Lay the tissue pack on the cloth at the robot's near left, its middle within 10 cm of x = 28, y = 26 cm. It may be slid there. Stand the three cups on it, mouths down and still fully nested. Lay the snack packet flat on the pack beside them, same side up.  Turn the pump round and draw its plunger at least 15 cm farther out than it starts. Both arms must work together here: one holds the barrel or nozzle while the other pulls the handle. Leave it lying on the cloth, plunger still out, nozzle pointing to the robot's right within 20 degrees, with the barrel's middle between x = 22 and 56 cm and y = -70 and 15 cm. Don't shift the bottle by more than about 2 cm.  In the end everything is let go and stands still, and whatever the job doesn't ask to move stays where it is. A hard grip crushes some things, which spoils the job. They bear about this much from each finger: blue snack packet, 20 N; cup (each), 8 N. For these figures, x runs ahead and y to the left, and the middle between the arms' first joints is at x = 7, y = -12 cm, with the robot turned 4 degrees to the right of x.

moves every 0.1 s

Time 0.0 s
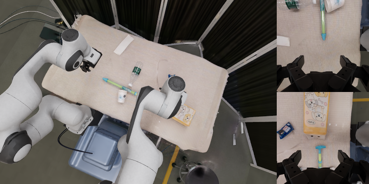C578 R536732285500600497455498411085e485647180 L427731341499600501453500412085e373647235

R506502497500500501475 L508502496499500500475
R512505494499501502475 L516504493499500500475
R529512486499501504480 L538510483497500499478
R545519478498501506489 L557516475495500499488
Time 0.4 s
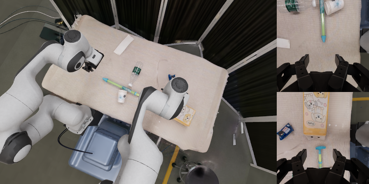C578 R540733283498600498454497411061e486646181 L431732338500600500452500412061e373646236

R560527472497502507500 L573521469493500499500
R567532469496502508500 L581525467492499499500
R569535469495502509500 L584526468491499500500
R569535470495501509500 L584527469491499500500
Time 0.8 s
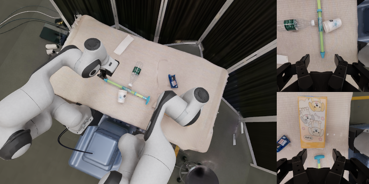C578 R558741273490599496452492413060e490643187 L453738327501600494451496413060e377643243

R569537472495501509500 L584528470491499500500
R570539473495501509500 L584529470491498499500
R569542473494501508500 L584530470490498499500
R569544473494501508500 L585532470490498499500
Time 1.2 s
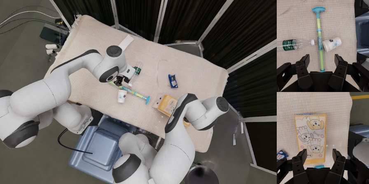C578 R577751264482598494450486414060e502640200 L476745317503599487451490414060e387640256

R568546474494501509500 L585534470490499499500
R567547475495501509500 L586536469490499500500
R561544479496501509500 L585538468490499500500
R556541481496501508500 L586539468490498500500
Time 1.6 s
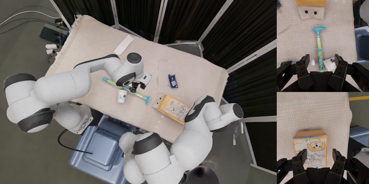C578 R594762255474596491450478416060e516640216 L499753307503598480450485415060e401640270

R543532488497500506500 L586540468490498499500
R532525493498500505500 L586541469490498499500
R519515498499500504500 L580539472491499500500
R510508500500500503500 L574537475492499500500
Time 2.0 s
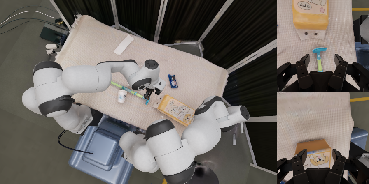C578 R603769252471595488450474417060e525643226 L521763297505596472450478416060e417645283

R505504501 L558530483494499500500
R502501500 L545524488496499500500
L528515495
L517509499
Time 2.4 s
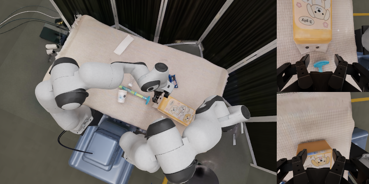C578 R604769253471595488450475417060e526644227 L533769293505594467450474417060e427651289

R499502499 L510505501
R500502499 L506504501
L505504500
L504504499
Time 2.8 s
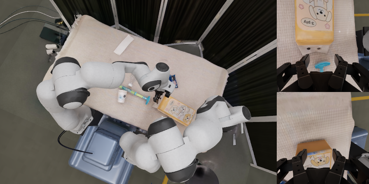C578 R604770252469595489451474417060e527644228 L534769293505594468450474417060e428652290

L503504498
L502503499
hold
hold
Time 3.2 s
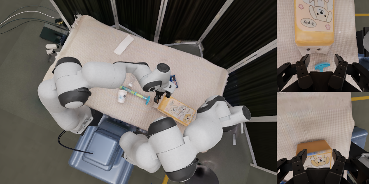C578 R604770252469594488451474417060e528645228 L535770293505594468451474417060e430653291

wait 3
R498504500 L499504501
R498509501 L500508501
R496523502 L501522501
R494535503 L502534501
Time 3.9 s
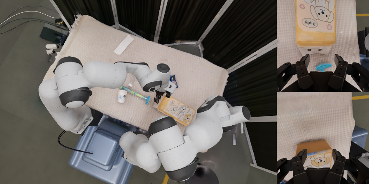C578 R603772252468594489451474417060e528645229 L535772293505595468451475417060e431654292

R494546503 L502543500
R494550503500500498500 L502547500
R496550503 L501547500
R497548503 L502544500
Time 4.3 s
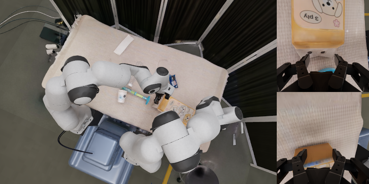C578 R602784253468594489450473417060e533648235 L536786292505594467451474417060e436660295

R495540505 L506535499
R492532506 L510527498
R487520509 L516515495
R483511512 L520507493
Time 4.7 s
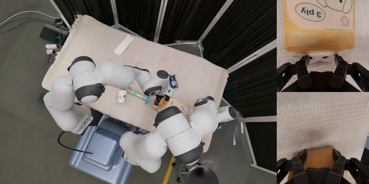C578 R599793254467594488451472417060e536651239 L538794291505594467451474417060e441664297

R480505514 L523503492
R477502515 L524501490
R474501516 L525500488
R471500517 L526499486
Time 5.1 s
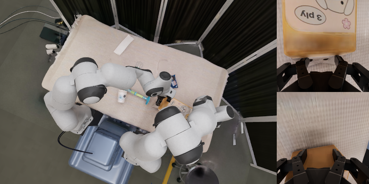C578 R599794255469594488451474417060e535651239 L540794290503595469450475417060e443666296

R471490517 L526489486
R471480517 L525479487
R470468516 L525466486498499498500
R468458515 L523455486498499498500
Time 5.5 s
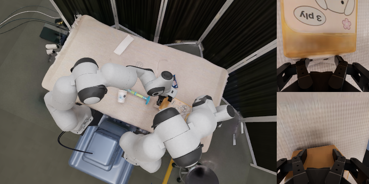C578 R600791256472595489451476416060e534650238 L541793291502595469450474417060e443666296

R466457513500503503500 L521452485498499498500
R464461512500503504500 L519452484498498497500
R464474512499503504500 L518462482498498497500
R464485511499503504500 L517472481498498497500
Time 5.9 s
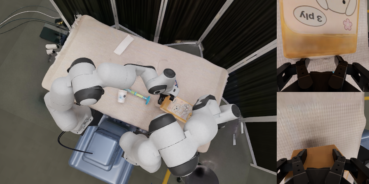C578 R601780257473596490451477416060e529646232 L542784292501595470449475418060e441663294

R464494511498502504500 L517479480497498497500
R464498511498502504500 L517483480497498497500
R464498511498502504500 L517484480497498497500
R465498511498503504500 L518484480497498497500
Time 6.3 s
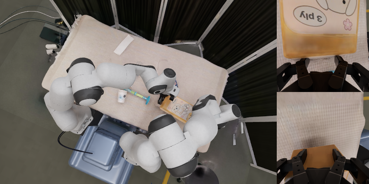C578 R600780257473596490451477416060e528645231 L542783292501595470449474418060e440662294

R465498511498503504500 L518484480497498497500
R465498511498503504500 L518484480497498497500
R459496515498502504500 L512482484497497496500
R452494519498502504500 L505480487497497496500
R434489529498501504500 L486475496497496496500
R418484537499501504500 L469470504497496496500
R404480544499500504500 L455465510497496495500
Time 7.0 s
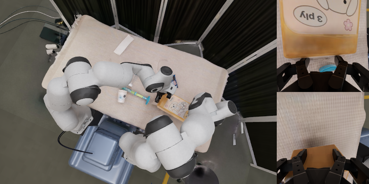C578 R593778262472595489452476416060e525644229 L534782296500595470451474417060e436659294

R395477547499500504500 L447462513497496494500
R392476546499500503500 L444460512497496494500
R391476543 L444461509498496494500
R392476540499500503500 L445461507498497494500
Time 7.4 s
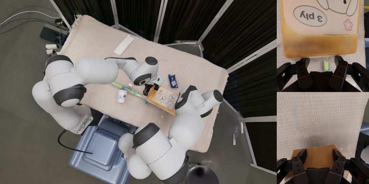C578 R573773275472595488454476414060e516641223 L513776308500595469454473416060e422649291

R393477538 L446462506498497494500
R394478538499501502500 L447463506498497494500
R395479538500501502500 L448464507498497494500
R395481538 L449466507498496494500
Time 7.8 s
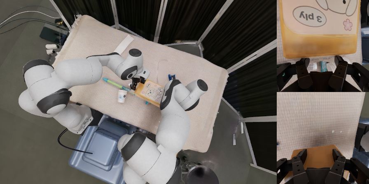C578 R552767286473595486457475413060e509639217 L492771317501595470456473414060e409643283

R395482536500502503500 L449468506498496493500
R396484534500502503500 L450471504498497493500
R397486533499502502500 L451473503498497493500
R397488531499502502500 L452476501498497493500
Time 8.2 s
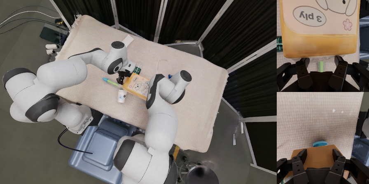C578 R531764296472595486460475412060e504638215 L470766326502595470458474413060e399639274

R397490530500502502500 L452478500497497493500
R397492529500502502500 L452481499498497494500
R397494529500502502500 L452484499498497494500
R398495530501502501500 L452487498498497494500
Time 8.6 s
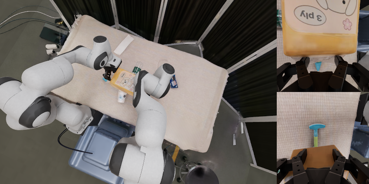C578 R510762303472595484461474412060e501638216 L448764333503595470460474412060e392638267

R399497531501501501500 L452489497498497494500
R398500531 L452492496498497494500
R398503531501500502500 L452494496498497494500
R398507530 L451498494498497494500
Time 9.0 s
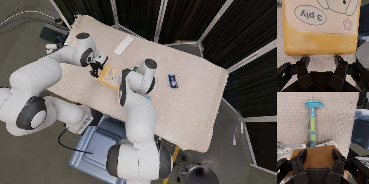C578 R491762309473595484463474411060e499639218 L429764338504596471462474411060e388638263

R397509529501500502500 L451500493497497494500
R397511527 L451503492497497494500
R396513527501500502500 L450506492497498494500
R396514526 L450509491497498494500
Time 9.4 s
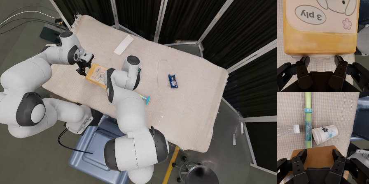C578 R466767314473595482466473410060e496640228 L404767342505595471465474410060e385639262

R396515526502501502500 L450513491498498494500
R396516526502501502500 L450517491498497495500
R396516526502501502500 L450521492498497495500
R396516526503501502500 L450523492497498495500
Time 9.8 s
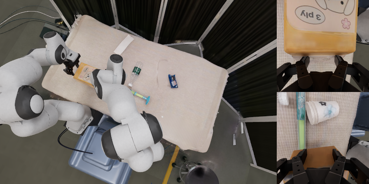C578 R444773318474594480468472409060e493644239 L381770343506596472468476409060e384639265

R396516528503501502500 L450524493496498494500
R396515528503502502500 L451524495496498494500
R396515529504502502500 L451524496496498494500
R402516528504502502500 L458526496496498495500
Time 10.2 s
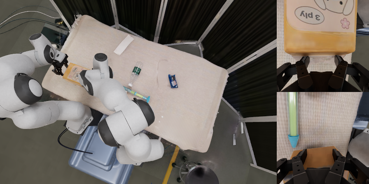C578 R425778321475594479470472409060e488649250 L361775345507596473470476408060e382639273

R408517526504502502500 L464527495495499495500
R423519524504503503500 L479529493495499495500
R434521522504503503500 L491531492495500495500
R449522519505504503500 L506533491496500494500
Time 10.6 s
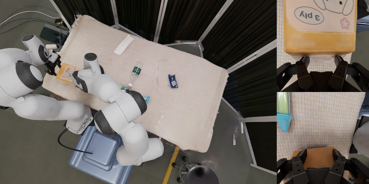C578 R409785323476594477472471409060e481657260 L345781347506596473471475408060e379641284

R460522518505504503500 L516535490496499493500
R466517516505504503500 L522531488496499493500
R468512515506504503500 L524526487496499493500
R471504514506504503500 L523517488497499493500
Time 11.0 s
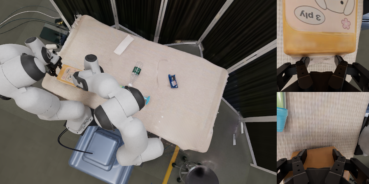C578 R407793324475594476472470409060e480661265 L342790347505596471470474408060e379643294

R475501513506503502500 L521510489497499493500
R484500510506503502500 L514506492497499493500
R493499507506503502500 L506504495498499493500
R502499503506503502500 L497503497498499493500
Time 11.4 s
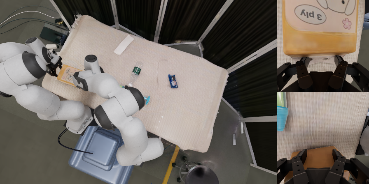C578 R407793325474594478471471409060e480662265 L342792348506596471470474408060e379644297

R512498499505503502500 L488502499498499493500
R515497495504502502500 L486501499498499494500
R517495493504501501500 L485500499498499495500
R513494493504500501500 L491500498498500495500
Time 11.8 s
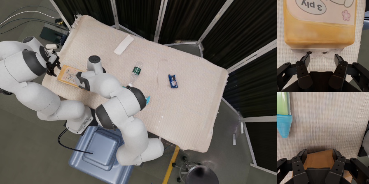C578 R410794326473594479470471409060e481661265 L338792349507595471471474408060e378646300

R507493493504500501500 L497500496498500495500
R502493493503500501500 L501500495498500495500
R501494493503500500500 L502500495499500495500
R500494494503500500500 L503500494499500495500
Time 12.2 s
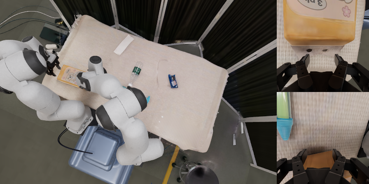C578 R411794325473594480470472409060e482660264 L336792350508595470471474408060e377646301

R501495495503500500500 L503499494499500495500
R501495495 L502499495499500496500
R502496497 L500499497
R502498498
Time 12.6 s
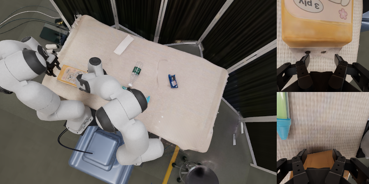C578 R411793324473595482470474408060e482659263 L337792348511595469470474408060e377646301

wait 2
R499501501
R498501501
R498501501
R498501501
R498501502
R498501502
R499501502
R499501502
R499501502
R499501502
R499501502
R499502501
R499502501
R499502500
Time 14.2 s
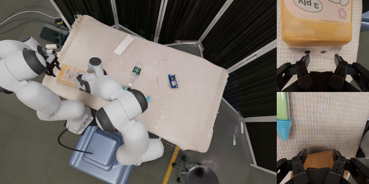C578 R412792324473595483470474408060e482658262 L337792348512594469470474408060e377646301

hold
hold
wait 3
R501493500 L500495500
R501487499 L500489500
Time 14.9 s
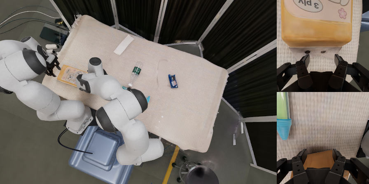C578 R411793324472595483469474408060e482658262 L337792348512594469470474408060e377646300

R503469498 L498472501
R506452496 L497456501
R513442495500496499525 L493439502502500501500
R520437495501493498525 L490429503503499502500
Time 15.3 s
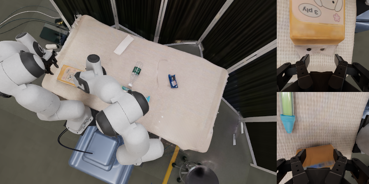C578 R411783325473595483471474408069e484655258 L335782350512594469469474409060e377644295

R532449495503483496521 L484424506506498503500
R542463496504473494512 L479424509508497504500
R551479498505465492500 L473426512511496506500
R556489500506460491500 L468428515512495507500
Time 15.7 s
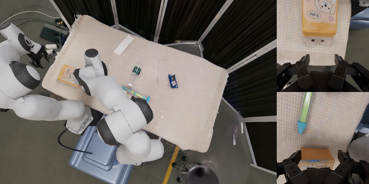C578 R422772326483597482492480402085e487650251 L329761356510597478471481406060e378640282

R558495499507458491500 L465430516513495507500
R557496497507456492500 L462431518513495507500
R557497491507456492500 L462436517513495507500
R556497484508456492500 L464441516512495507500
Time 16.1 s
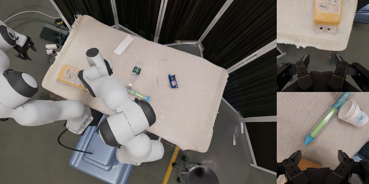C578 R436772328498599485532487406085e489648249 L319741364505600493476494403060e378639273

R555498477509456493500 L472456510509496506500
R553498472511455495500 L479469505506497505500
R551501466512455496500 L487483499502498503500
R550502461513455497500 L492492495
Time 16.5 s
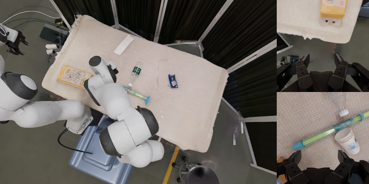C578 R448774323506600496569492428085e491644240 L314732368501600500477501403060e378639271

R549504456513455498500 L495496493
R549504453514456498500 L495498492
R546503455513460498500 L495498492
R544502458513463498500 L495498492
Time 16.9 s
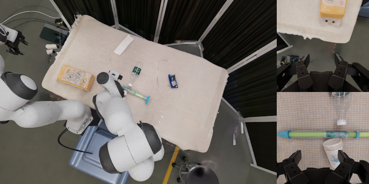C578 R458777312505599510592499461085e492640227 L313731368501600500478500403060e378639271

R536499467510472498500 L496497493
R528497474508479499500 L497497495
R518495483505487499500 L500497497
R511495489504492499500 L501498499
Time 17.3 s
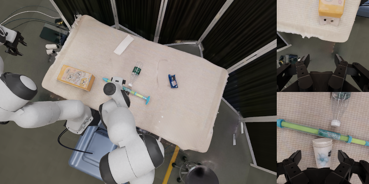C578 R465778306504599517598500479085e493639219 L312731367500600499479499402060e378639271

R506495492503495500500
R505496494502496500500
R505497494502496500500
R505497494501497500500 L502501500
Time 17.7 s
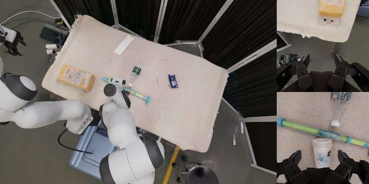C578 R465778306503598518598500482085e494639217 L312730366500600500479500402060e378639270

R505497494 L502501500
R504497495 L501501500
R502498497 L501501500
hold
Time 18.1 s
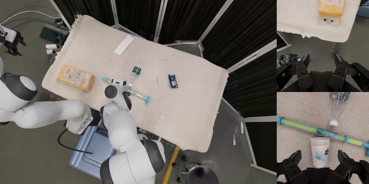C578 R466777305503598519599500483085e494639215 L312730366500600500479499402060e378639270

hold
hold
R499501501
R499501501
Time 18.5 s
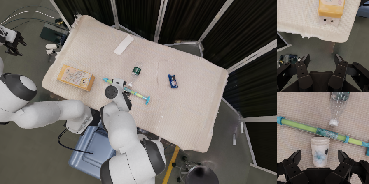C578 R466777304503598519599500483085e494639214 L312731366500600499479499402060e378639270

R499501501
R499501501
hold
R499501501
R499501501
R499501501
R499501501
R499501501
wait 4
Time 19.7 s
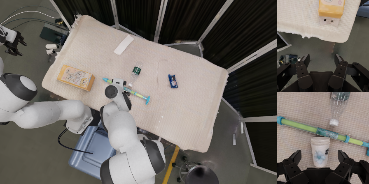C578 R466777305503598519599500483085e494639215 L312731366500600499479499402060e378639270

hold
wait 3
R500503500
R501506501
R501518503
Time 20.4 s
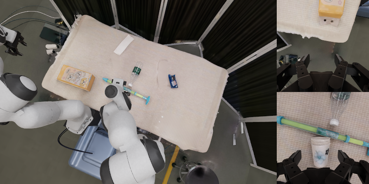C578 R466778305503598518599500483085e494639216 L312731366500600499479499402060e378639270

R501528506501499500500
R502534508
R501536507
R499534508
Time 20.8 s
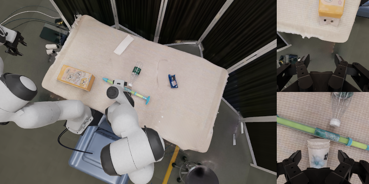C578 R467785306504598519599499485085e494640225 L312731366500600499479499402060e378639270

R497532508
R496530508
R497529508
R498524508
